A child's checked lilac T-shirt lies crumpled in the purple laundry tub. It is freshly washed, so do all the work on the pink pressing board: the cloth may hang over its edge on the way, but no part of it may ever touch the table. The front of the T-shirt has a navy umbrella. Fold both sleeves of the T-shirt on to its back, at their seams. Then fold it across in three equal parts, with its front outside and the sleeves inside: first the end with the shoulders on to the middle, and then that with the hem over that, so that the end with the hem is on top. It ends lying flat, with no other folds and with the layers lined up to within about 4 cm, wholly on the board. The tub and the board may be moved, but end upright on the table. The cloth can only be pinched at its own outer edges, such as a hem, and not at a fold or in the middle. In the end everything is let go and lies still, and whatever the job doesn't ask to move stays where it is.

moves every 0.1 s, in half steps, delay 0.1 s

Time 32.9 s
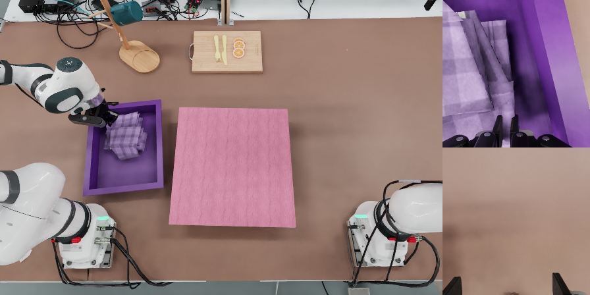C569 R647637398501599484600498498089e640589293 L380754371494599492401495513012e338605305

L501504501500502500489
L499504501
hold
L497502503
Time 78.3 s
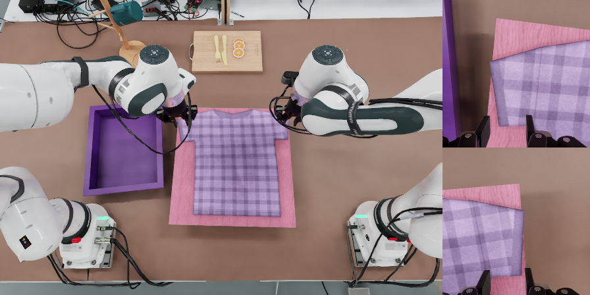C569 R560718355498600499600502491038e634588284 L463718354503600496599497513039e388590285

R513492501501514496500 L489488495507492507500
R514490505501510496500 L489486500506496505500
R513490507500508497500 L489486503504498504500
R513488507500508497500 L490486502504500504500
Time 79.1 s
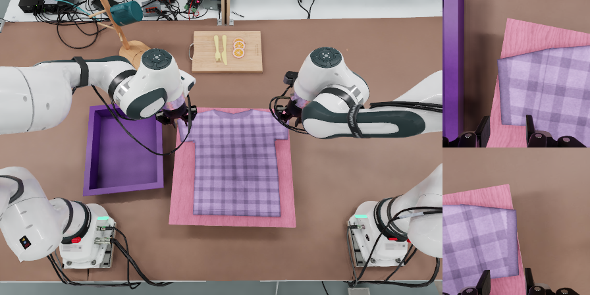C569 R562718355500600501599500484038e634588283 L462717353500600500598500518039e387589283

hold
hold
hold
L501504501
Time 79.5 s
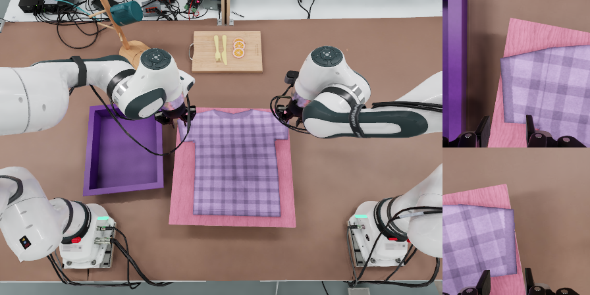C569 R562717355500600500599500483038e634588283 L461716353500600500598500518039e387589283

L501504501
L503502503
L502502504
L502502504
L502502504
L502502504
L502502504
L503502503
L503502503
L503502503
L503502503
L503502503
R502532504 L499532501500496500500
R503554506 L496554502500494500500
R503566508 L493564502500492500500
R503572508 L494570500500492500500
R503568508 L496562499501494499500
R503558508 L499552499
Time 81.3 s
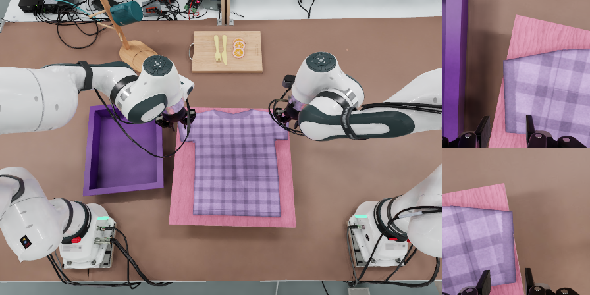C569 R562724355502600500599498483038e630588286 L460724353499600499598501521039e390590286

R504546507 L499540499501496499500
R503536506 L499532499
R503530503500498506500 L500528500
R501528501500498506500 L500526500
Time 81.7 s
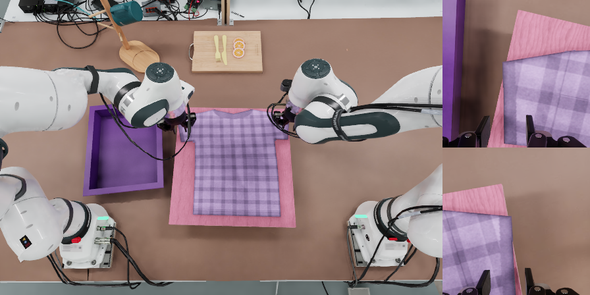C569 R563730356503600500599497483038e626590289 L460730353499600500598501522039e393591288

R503528500499498507500 L500526500
R503528500499498507500 L499528499
R501526499499500507500 L500526497
R501522499499500507500 L500520497
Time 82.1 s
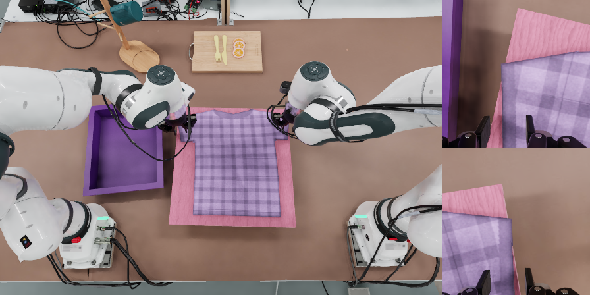C569 R563733356503600501599497485038e624590290 L460733353499600500597501522039e394592289

R499516499499502507500 L500514497
R499512499499502507500 L501508499
R499510499499502507500 L500506500
R499508499499502507500 L499504499
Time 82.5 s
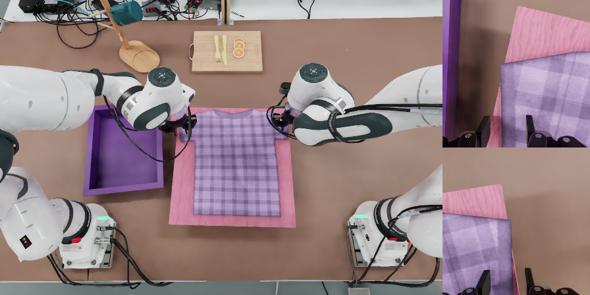C569 R563734357503600501599497485038e623590291 L460734353499600500597501522039e395592290

R499508499499502507500 L500504497
R500508497497500506500
R503506497
R501504499
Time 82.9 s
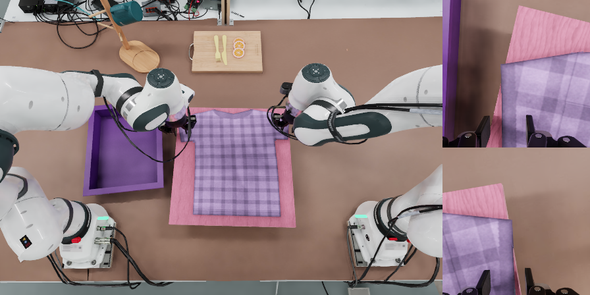C569 R563735357501600500599499484038e623590291 L460735353499600500597501523039e395592290

R501504499
R501502499
hold
hold
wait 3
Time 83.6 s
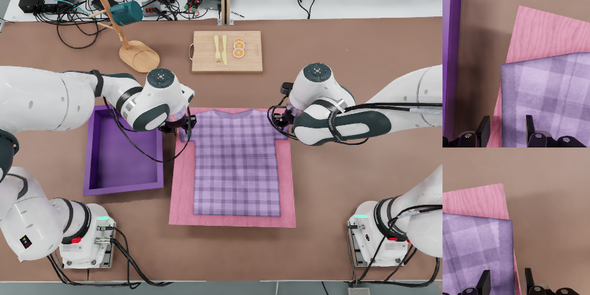C569 R563735357500600500599500484038e623590291 L460735353499600500597500523039e395592290

hold
hold
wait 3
R501502499500500500461 L500500500500500500461
R501502499500500500461 L500500500500500500461
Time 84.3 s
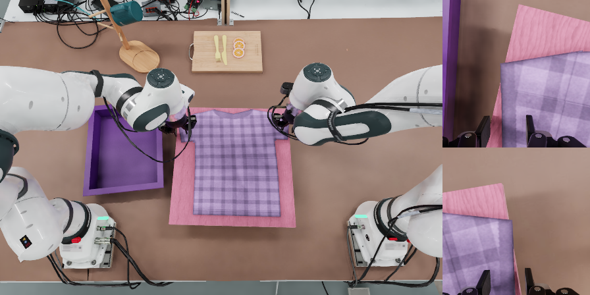C569 R563735357500600500599500484038e623590291 L460735353500600500597500523039e395592290

R503502497500500500462 L500500500500500500462
R508506497500500497476 L493502499499500501476
R504502496500500497488 L494502500499500501489
R503502497500500497488 L494500500499500501489
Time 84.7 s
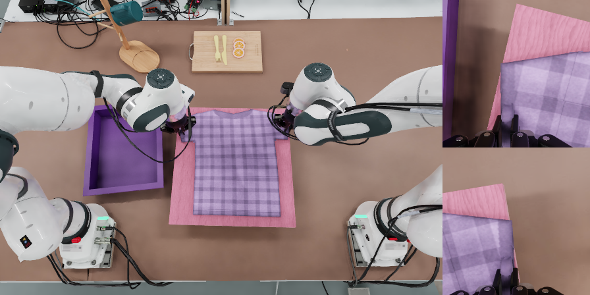C569 R562735357500600500599500484012e624590291 L460735353500600500597500523012e395592290

R503502497500500497488 L494500500499500501489
R503502497 L494500500
R503502497 L494500500
R503502497 L496500502
R503502497 L496500502
R503502497
R503502497
R503500497
R503502497
R503502497
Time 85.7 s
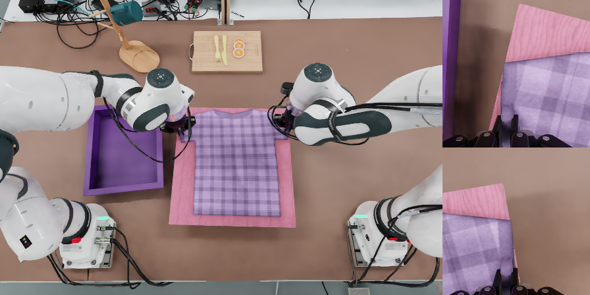C569 R563735357500600500599500484012e624590291 L460735353500600500597500524012e395592290

R503502497
R503500497
R503500497
R503500497 L499474501508502500490
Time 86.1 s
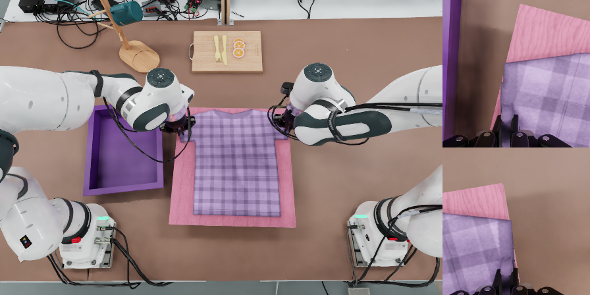C569 R563735357500600500599500484012e624590291 L460735353500600500597501523012e395592290

R503500497 L497448503516504501490
R503500497 L503424503521508506490
R503500497 L510402501526510511490
R503500497 L528396496526512519490
R503500497 L545398496525512526490
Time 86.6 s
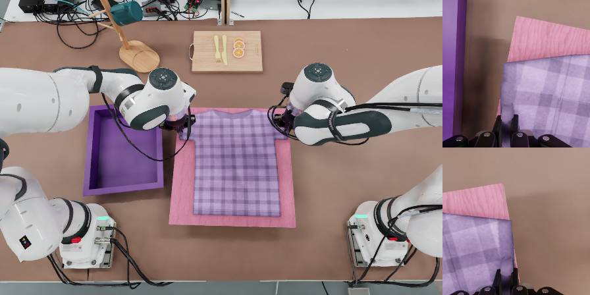C569 R563735357500600500599500484012e624590291 L460729354495600506598504519012e393591287

R503500497 L564416499521516533490
R503500497 L578434505518518536490
R503500497 L588462511514518541490
R503500497 L595486518511518544490
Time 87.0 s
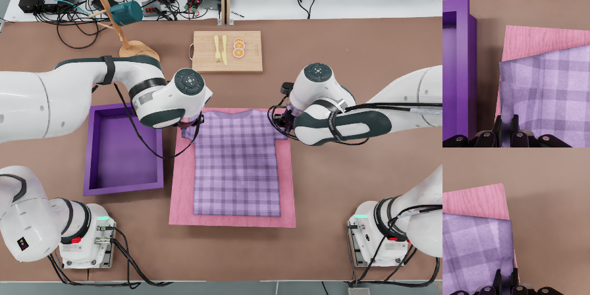C569 R563735357500600500599500484012e624590291 L466716351479597514598519510012e394591285

R503500497 L597512522508516544490
R503500497 L598528524506514541490
R503500497 L586534526505512532490
R503500497 L572530526505510524490
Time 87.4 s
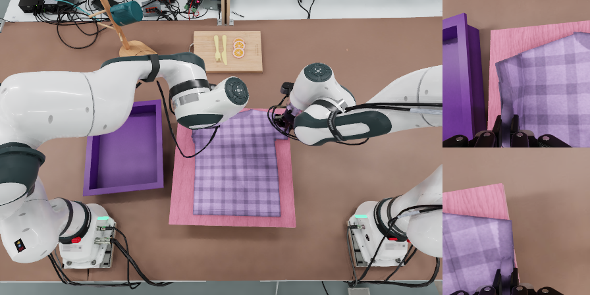C569 R563735357500600500599500484012e624590291 L476716351460590516592540501012e409597291

R503500497 L559524525505510518490
R503500497 L549514524505510515490
R503500497 L539502520506508508525
R503500497 L530494517507506504525
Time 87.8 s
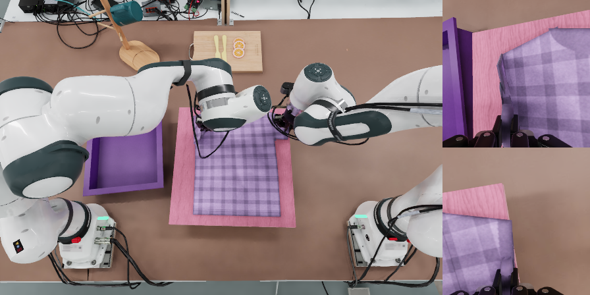C569 R563735357500600500599500484012e624590291 L482722352451586516587549498012e421605295

R503500497 L523490516507506501525
R503500497 L517486514508506500515
R503500497 L515486514508504500500
R503500497 L515486514508504500500
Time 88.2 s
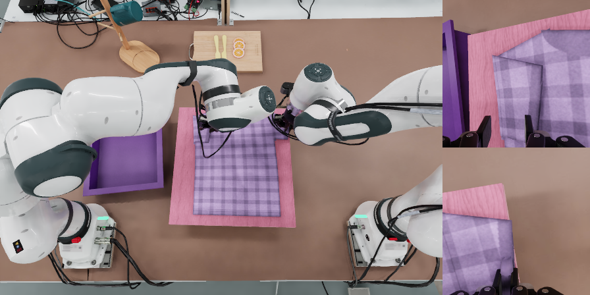C569 R563735357500600500599500484012e624590291 L484723353450585516586551497037e423607296

R503500497 L513490509508502500500
R503500497 L509494505
R503500497 L504500501
R503500497
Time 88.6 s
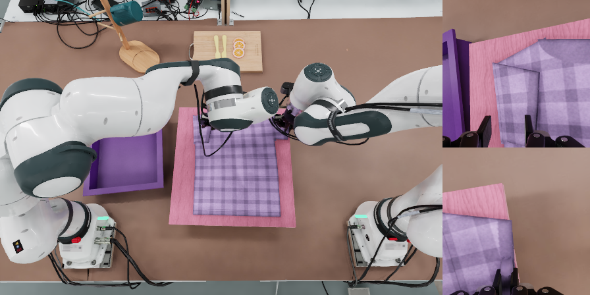C569 R563735357500600500599500484012e624590291 L486721354451585520586551496037e423607296

R503500497
R503500497
R504474498507500498490 L501478501
R507448498513498498490 L504456501
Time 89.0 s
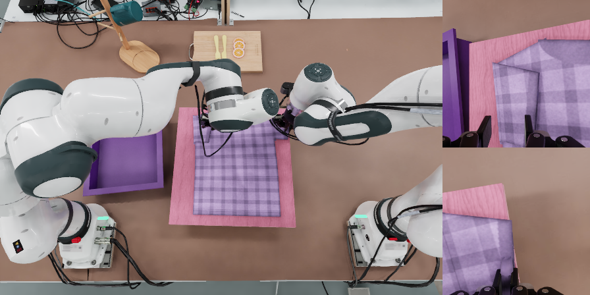C569 R563735357500600500599500484012e624590291 L486721354451585520586551498037e423607296

R501426499518494492490 L492450500497496492500
R494402497521494489490 L479454496495492482500
R474390495521492481490 L457464493492488473500
R459386497520490475490 L440474485488484466500
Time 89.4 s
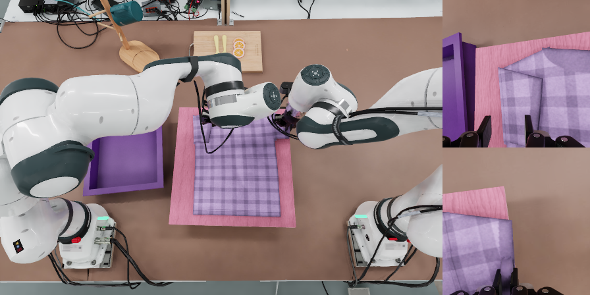C569 R563731356505600505599496488012e626590289 L486716356452585520587549500037e421606296

R441400505519488468490 L429482480486482462500
R427416511517488464490 L423484474486482462500
R417442515514488459490 L421484473487484461500
R407466523511488456490 L426482471489484462500
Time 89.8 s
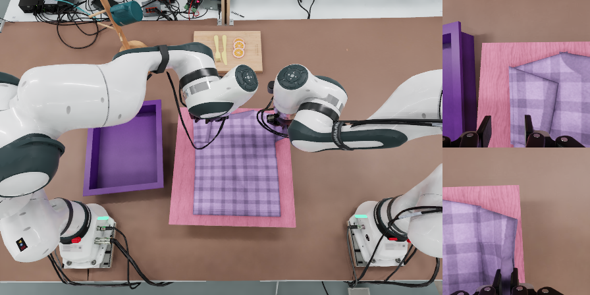C569 R556719353519598511598482495012e625589286 L479715357464592513593536507037e411599294

R408492528509488456490 L426482471489486462500
R406510533509490456490 L428482471489486462500
R420516535509492464490 L430482473487486461500
R433512533509496473490 L430482475489484459500
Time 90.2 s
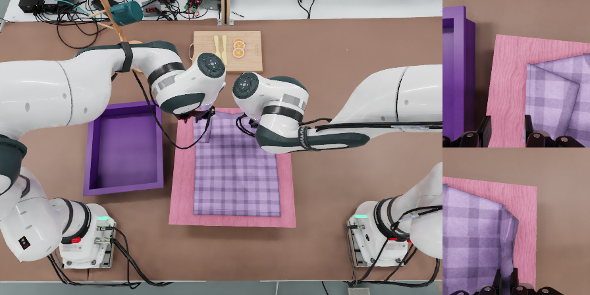C569 R546719352538592513592461503012e611594291 L470714356477597507597522514037e399593289

R444506533508496480490 L431482477490484461500
R454498531509496484490 L431480477492484459500
R467484529511498488524 L450482478493490469500
R475476526512498493524 L468484478496494477500
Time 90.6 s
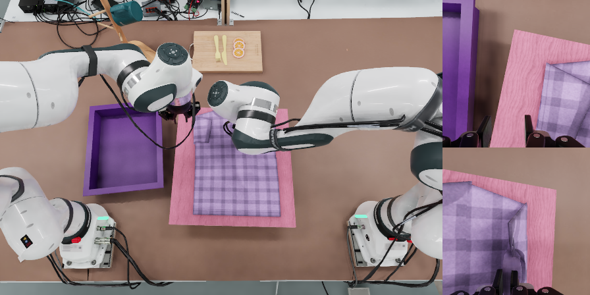C569 R540725353547587513588452506012e599602297 L461713356491600501597508521037e389590284

R481472523511498497524 L485486478498498484500
R485470522511498497514 L499490480498500487500
R488468522511498497500 L502492483498500487500
R488468522511498497500 L501492484498500487500
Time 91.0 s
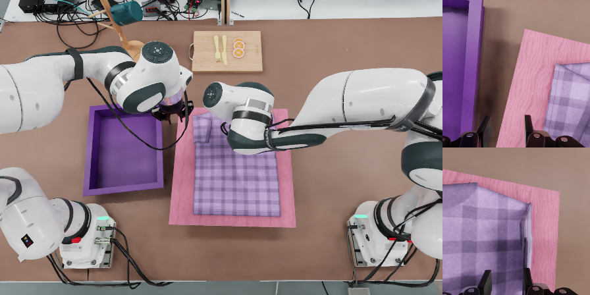C569 R539726354549586513587450506036e597603298 L459712355495600500597505523037e385589282

R488474516510500498500 L497490486498500490500
R490484510507502501500 L494490489500500494500
R496492504 L494492495
L497496500
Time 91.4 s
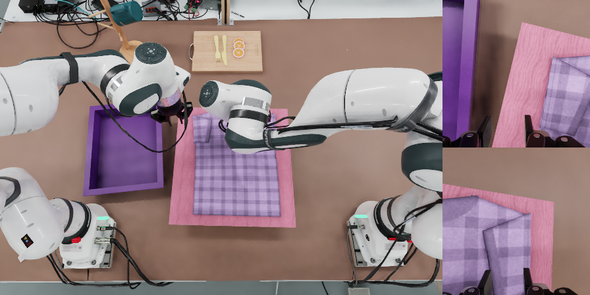C569 R537722356549585517586450505035e597603297 L459711353499600500597501523037e383588280

hold
R504502498 L503504503
R501476501499496501500 L512506511501516499500
R500452506497492503500 L523508519504532498500
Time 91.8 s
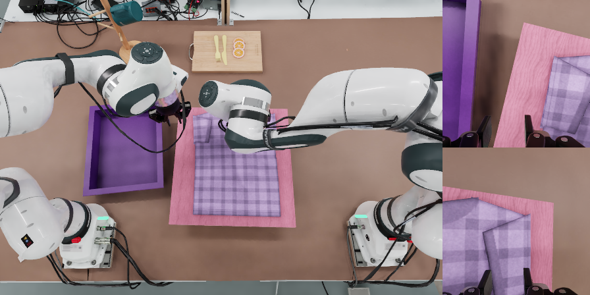C569 R537722356549585518586450504035e597603297 L458710353500600500597500522037e382588279

R510450512495478509500 L531510526506544497500
R520454516491464513500 L535514530506548497500
R535468522486456517500 L538518533506550500500
R547482523486452520500 L541522536506552500500
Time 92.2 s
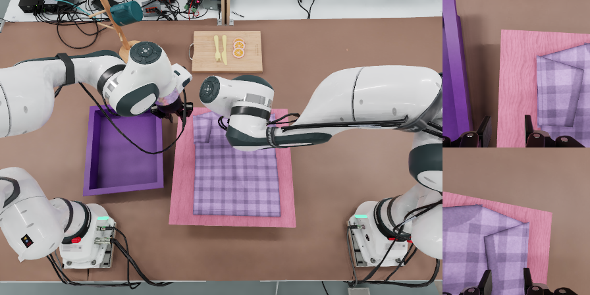C569 R536717359545587520587452513035e600601296 L461710355504600503600496501037e382588279

R556488522485450522500 L545524537506552500500
R559490519487448523500 L548522540506552500500
R553490517487448523500 L548522540506552500500
R549488515487448523500 L548522542506552500500
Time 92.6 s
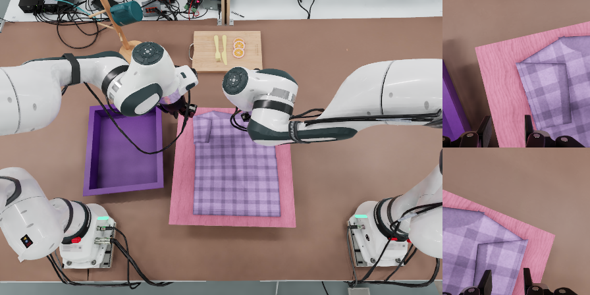C569 R540716364532592523585461536035e609596294 L465711359507600506596495474037e384589281

R540490516488448522500 L548522542506552500500
R532490516487450523500 L547522541506552500500
R520492514485452525500 L547522541506552500500
R512494511484452526500 L545522540506552500500
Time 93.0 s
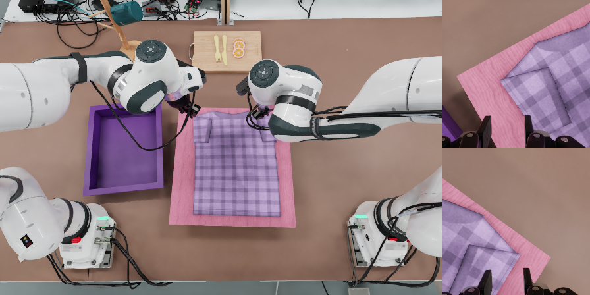C569 R544716368519595525575470559035e617592292 L469712363511599508585495448037e388589284

R505494510484454526500 L545524540506550500500
R499494510485454525500 L544524541506550500500
R493494513485454525500 L545524542506552500500
R489494514487454526500 L544524544506552500500
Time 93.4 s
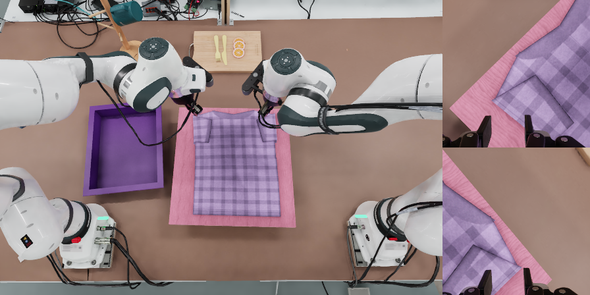C569 R544717371504598520560482578035e620591292 L474712366515599508568496427037e391590287

R486494517488456524500 L541524544506548500500
R488494519489462523500 L537524540506542500500
R489498517492468520500 L535524536504536501500
R492498514495480517500 L531522526501524501500
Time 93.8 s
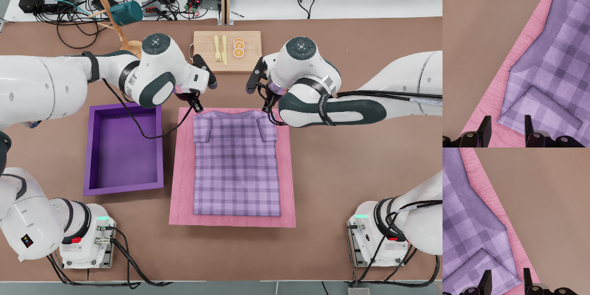C569 R541716373492599513543492590035e621591292 L478713371518598508548498412037e394592290

R491502516495482514500 L530522523501522501500
R486504517495482514500 L530520523500522500500
R485504522493480516500 L530522523500526500500
R482502527495480517500 L531522526500526500500
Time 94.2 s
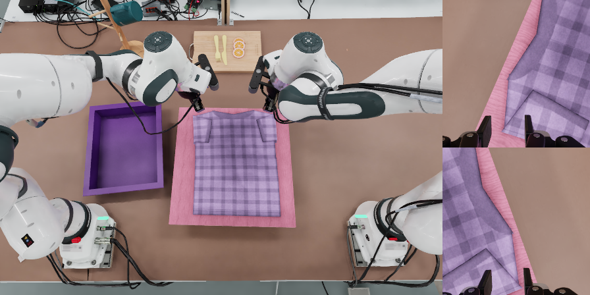C569 R541717373487599508533497594035e621592293 L480714373519598507537500407037e395592291

R484502526496486513500 L526522522500518500500
R488500522499492510500 L523522516499510501500
R488500516499498510500 L520520514
R489498512497500509500 L519518509
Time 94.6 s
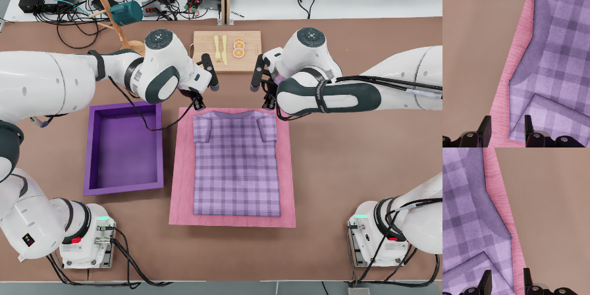C569 R540717375483598506526499597035e620592295 L481714374521598507529500404037e397593293

R490496510499500510500 L517518511
R492496512500500508500 L517518511
R493498510499500507500 L514518511
R496500507 L510514507
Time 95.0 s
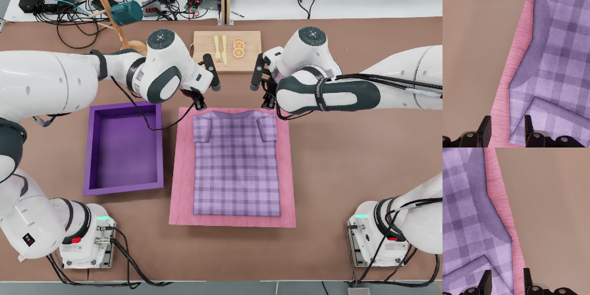C569 R539717375481598505525500597035e620592295 L482715375521598506528500404037e398594294

R496500504 L504508504
R497502503
L497494497
L496492496
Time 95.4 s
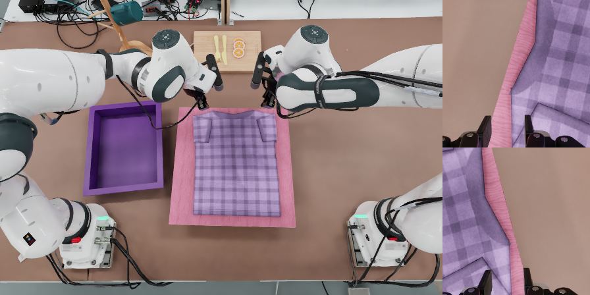C569 R539717376480598505525501597035e620592296 L484717376520598506528500404037e400595296

L494494495
L494494495
L494494495
L494494495
L496494496
L496494496
L496496496
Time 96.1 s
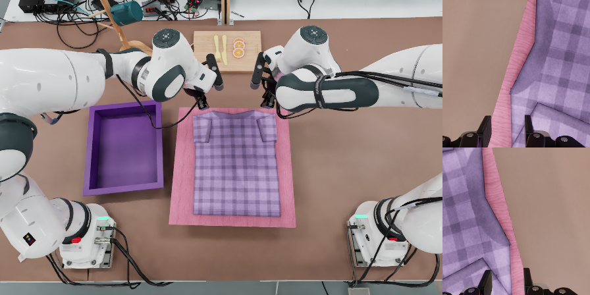C569 R538717376480598505525501597035e620593296 L484717376520598505528499404037e400595296

L496496496
L496500496
L496502496
L497502497
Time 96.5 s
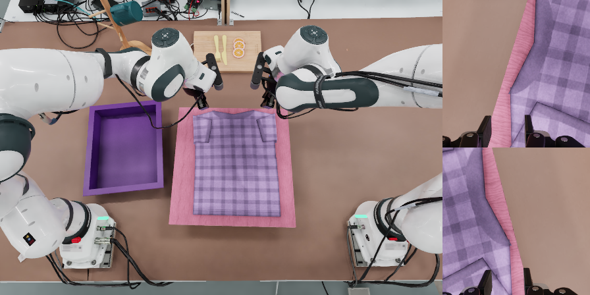C569 R538717376480598505525501597035e620593296 L484716376520598505528499404037e399595296

hold
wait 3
R497526497501504499500 L509528503501498499500
R493546496501506499500 L514550502503496500500
R490564493501508499500 L520566502
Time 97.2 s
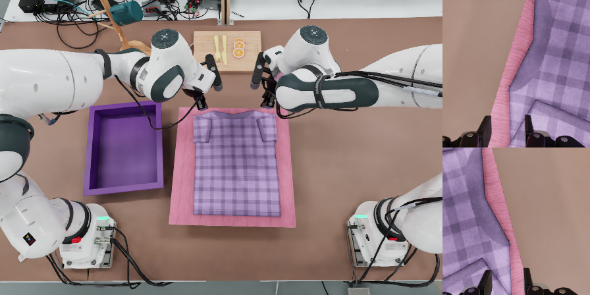C569 R538718376479598505525501597035e619593296 L483717375520598505528500404037e399595296

R488570492500510500500 L526574502500494500500
R490560490500510500500 L528568505500494500500
R493548490500508500500 L529560508500494500500
R495536490500506500500 L526552508
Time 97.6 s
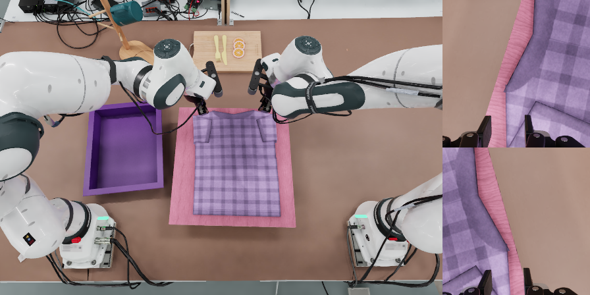C569 R537726377480598506528500596035e616595300 L483724374519598506528500404037e402596298

R495528490 L524544509
R495524490 L524540509
R497524489 L523538508
R497524489 L523538508
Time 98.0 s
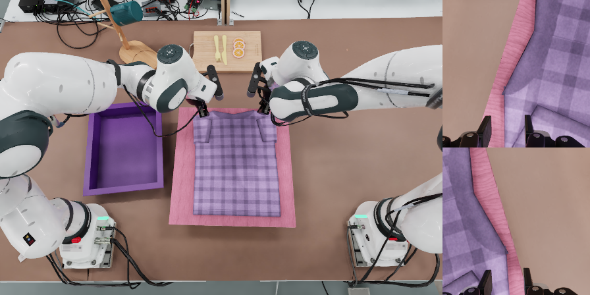C569 R537730377480598506528500596035e614596302 L484729374519598506529500404037e404598300

R498526490 L523538508
R498524490 L522534509
R498518490 L522530509
R498512490 L520524508
